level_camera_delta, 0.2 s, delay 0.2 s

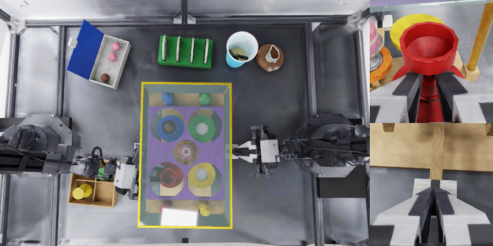R 149 802 -19, -84 53 -6, -7 0 100, 0. L -54 743 -84, 93 34 -14, -15 0 -99, 10. Camera 865, -1 100 9, 100 1 0

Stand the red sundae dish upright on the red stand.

R500500500500500500500 L498504501500500501490
